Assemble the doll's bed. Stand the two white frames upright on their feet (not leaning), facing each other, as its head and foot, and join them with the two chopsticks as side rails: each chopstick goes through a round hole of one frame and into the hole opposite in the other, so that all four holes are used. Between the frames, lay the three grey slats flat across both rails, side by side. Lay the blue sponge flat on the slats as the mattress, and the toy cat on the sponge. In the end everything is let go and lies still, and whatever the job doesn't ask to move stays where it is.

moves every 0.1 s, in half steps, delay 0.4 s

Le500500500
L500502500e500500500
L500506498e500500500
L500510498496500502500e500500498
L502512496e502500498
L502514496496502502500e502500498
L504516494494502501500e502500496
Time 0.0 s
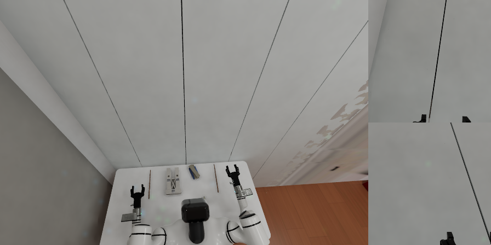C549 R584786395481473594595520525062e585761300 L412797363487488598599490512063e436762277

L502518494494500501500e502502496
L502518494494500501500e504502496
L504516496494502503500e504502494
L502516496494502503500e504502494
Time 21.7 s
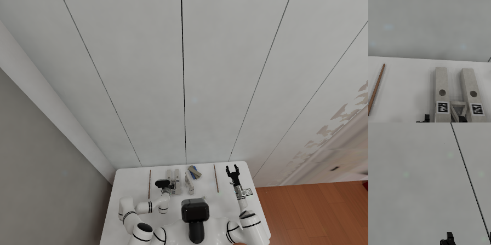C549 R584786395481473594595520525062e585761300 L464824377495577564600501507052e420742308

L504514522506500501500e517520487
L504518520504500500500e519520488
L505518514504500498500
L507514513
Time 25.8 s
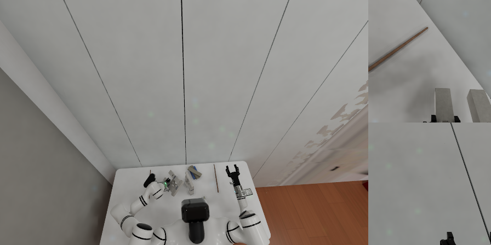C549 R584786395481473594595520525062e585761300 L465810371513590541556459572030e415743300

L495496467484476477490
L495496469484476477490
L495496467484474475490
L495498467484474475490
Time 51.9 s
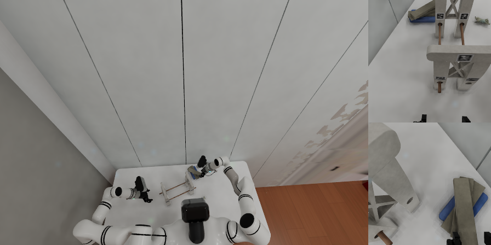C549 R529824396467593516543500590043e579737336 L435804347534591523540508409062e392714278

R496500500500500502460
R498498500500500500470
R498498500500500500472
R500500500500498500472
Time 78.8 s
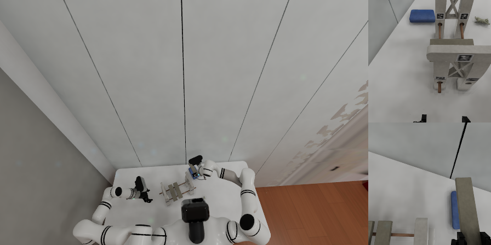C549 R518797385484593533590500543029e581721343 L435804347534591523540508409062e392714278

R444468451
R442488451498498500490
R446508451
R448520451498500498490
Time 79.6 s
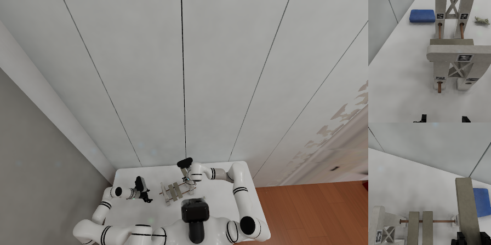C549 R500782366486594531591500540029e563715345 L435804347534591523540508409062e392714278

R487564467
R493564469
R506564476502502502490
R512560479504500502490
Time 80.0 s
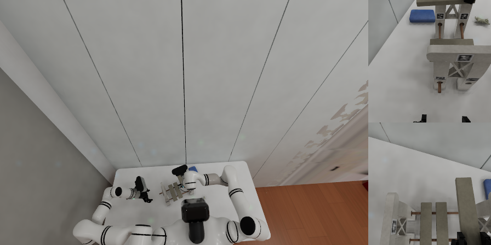C549 R494792359487594531591499540029e557720343 L435804347534591523540508409062e392714278

R509538487
R506530495502500502490
R508532501
R510534499502500502490
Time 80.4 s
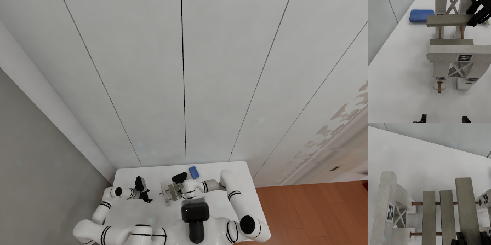C549 R495805354487594532592499540029e557727340 L435804347534591523540508409062e392714278

R504520500
R502516500
R498516502e502494504
R500516504e500492504
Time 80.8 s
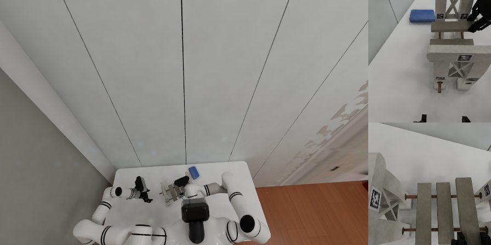C549 R498812354486593534592499540029e560731339 L435804347534591523540508409062e392714278

R499512506
R499510506
R500512504
R498514502
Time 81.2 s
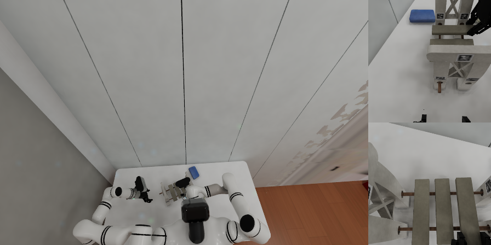C549 R498815354486593534592500540029e561732339 L435804347534591523540508409062e392714278

R496508500
R496502500
hold
hold
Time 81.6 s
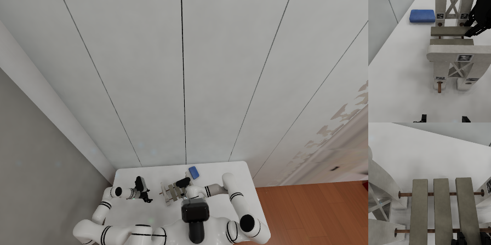C549 R498818355486593534592500540029e561732339 L435804347534591523540508409062e392714278

hold
hold
R498500500502500502514
R498500500502500502507
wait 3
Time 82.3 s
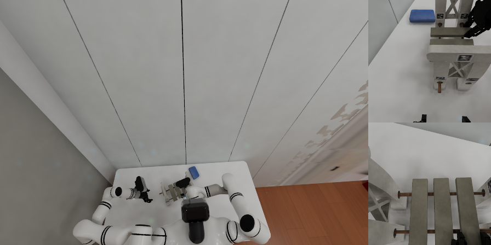C549 R498818355485593535592500540030e561733338 L435804347534591523540508409062e392714278

hold
R504486494
R507474489
R521466488
R533464487
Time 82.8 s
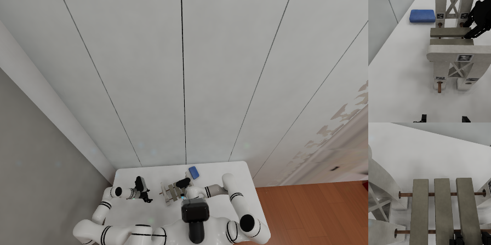C549 R498818355485593535592500540036e562733338 L435804347534591523540508409062e392714278

R551474492504502500500
R560484497
R570494508504502500500
R571498520
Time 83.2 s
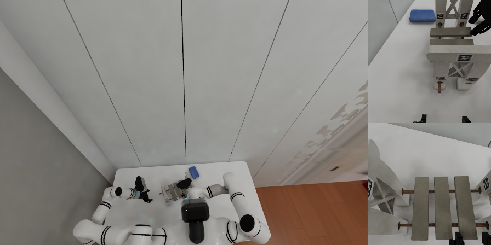C549 R501812351484592535591500541036e565732339 L435804347534591523540508409062e392714278

R570502528504502500500
R565504534
R559506539504502500500
R554506547504502502500
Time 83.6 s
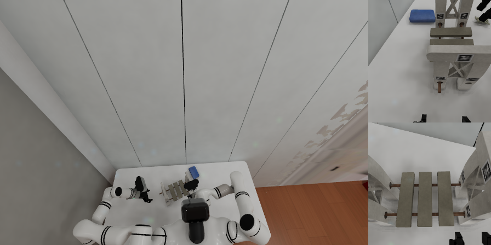C549 R513810351484592537592500540036e576730340 L435804347534591523540508409062e392714278

R542508554504502502526
R535510561504504500526
R517510564504502500517
R505510565
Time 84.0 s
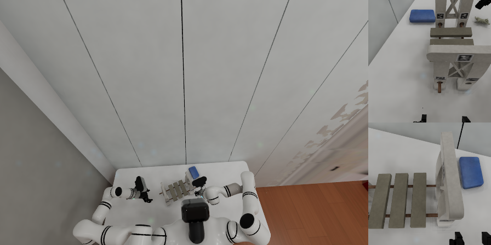C549 R524811358482590539591501541036e588727339 L435804347534591523540508409062e392714278

R492512566504502502500
R487510561e486510503
R487506535
R486508525
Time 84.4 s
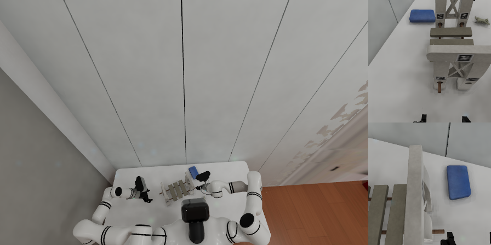C549 R529814371483590541592500540061e594725338 L435804347534591523540508409062e392714278

R488512527500502500500
R486508529
R484506521
R489502513
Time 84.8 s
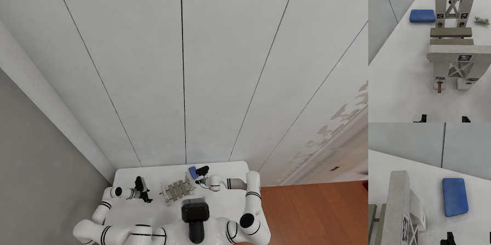C549 R527816380483589542592500539061e591726338 L435804347534591523540508409062e392714278

R491502509
R491504511
R491504513
R491502513502500502500
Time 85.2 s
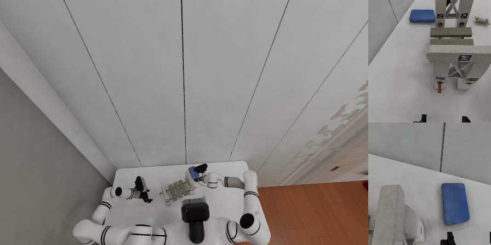C549 R525817385483589543593499538061e589726339 L435804347534591523540508409062e392714278

R491502513
R493502509
R496500504
R494498501
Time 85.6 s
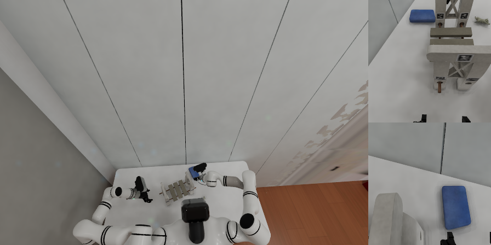C549 R524818387483588543593499538061e587727339 L435804347534591523540508409062e392714278

R496498502
R496498502
hold
hold
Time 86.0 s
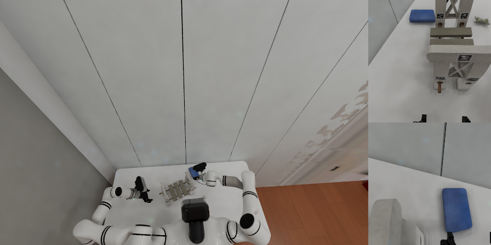C549 R524819389483588544593500538061e586727339 L435804347534591523540508409062e392714278

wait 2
R495510512
R490518521
R483528531500496500500
R477534536
R479536536
R478532528498496502500
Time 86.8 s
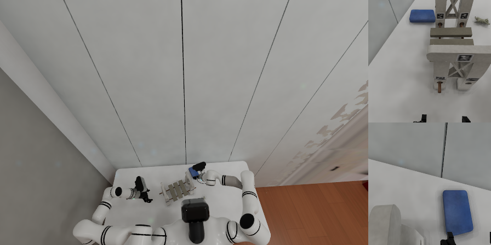C549 R523820391483588544593499537061e584728340 L435804347534591523540508409062e392714278

R483524517
R487520513
R489522513
R491520511
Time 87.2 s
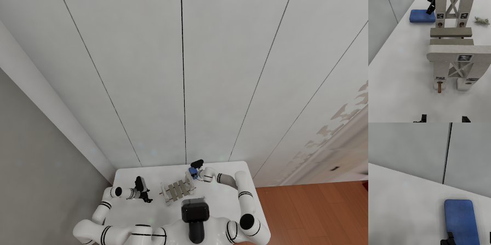C549 R519827399481588543591499541061e577730340 L435804347534591523540508409062e392714278

R494510503
R494508501
R496512506
R496514506
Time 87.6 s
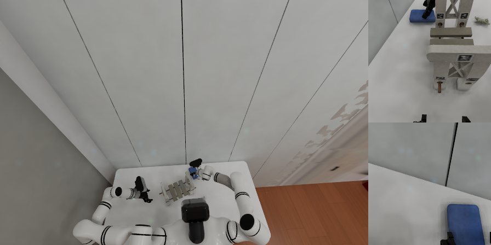C549 R518831402481588543591500541061e572732339 L435804347534591523540508409062e392714278

R496508502
R496508502
R498510506
R498508502500500500483
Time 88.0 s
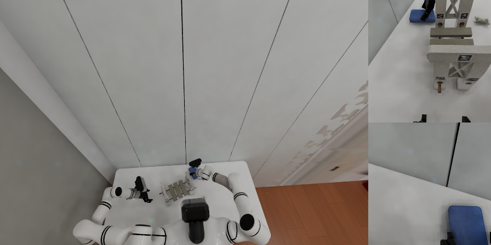C549 R517834403481588543591500541061e569733339 L435804347534591523540508409062e392714278

R498502500500500500483
R498500500500500500489
R500500500500500500495
R500500500500500500495
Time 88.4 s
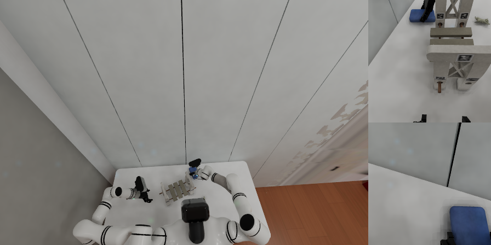C549 R517835404481588543591500541056e567734338 L435804347534591523540508409062e392714278

R500500500500500500495
R500500500500500500505
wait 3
R498484500500498498500
R498466500500496498500
R496436506500488498500
R497416508500482496500
R487400511501476494500
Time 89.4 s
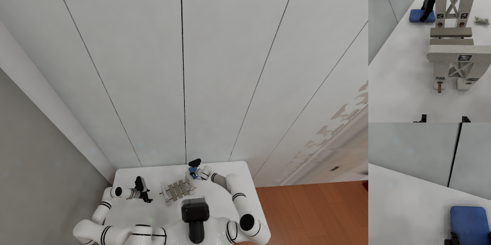C549 R516834403481589542591500541050e568733339 L435804347534591523540508409062e392714278

R483394509499470492500
R476394504499468494500
R474400502499466494500e497452514
R470410497499466492500e485460509
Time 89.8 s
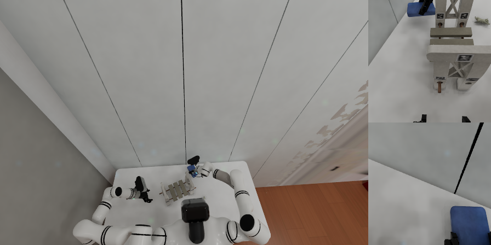C549 R513819403478589539584498554050e572725343 L435804347534591523540508409062e392714278

R470418493497468494500
R467424485497466494500
R465426483499466494500
R460438475499466494500
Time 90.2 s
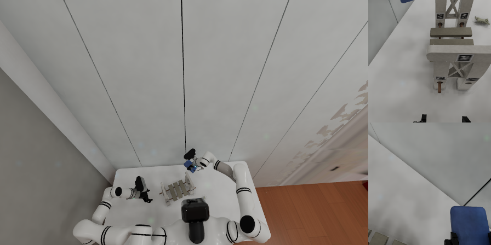C549 R507799403473591531567495574050e571714346 L435804347534591523540508409062e392714278

R460446471499466492500
R457460460497466492500
R454470452497466494500
R456484446498466496500
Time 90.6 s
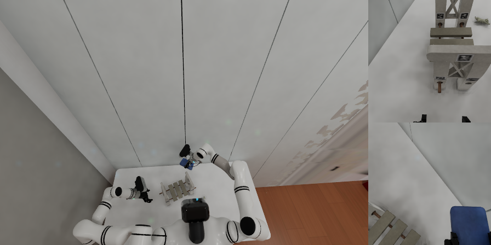C549 R499785399471593522545493589050e565706347 L435804347534591523540508409062e392714278

R461494444498468496500
R465506441499468494500
R465512441499468494500
R471524441497468494500
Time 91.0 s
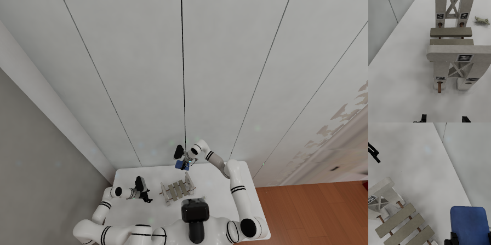C549 R491779390471595514521493598050e557702346 L435804347534591523540508409062e392714278

R477532444496470496500
R486542447498472496500e488534495
R492550451498472496500e492540495
R504560458498476496500
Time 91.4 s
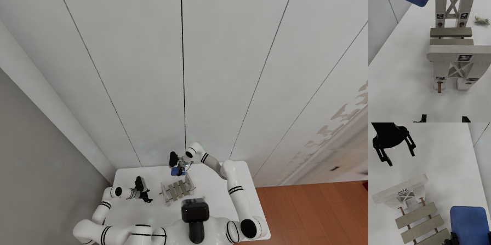C549 R484781378472596506497493600050e552703345 L435804347534591523540508409062e392714278

R505560462496478496500
R509564469498480496500
R508560475498484498500
R507540483498488498500
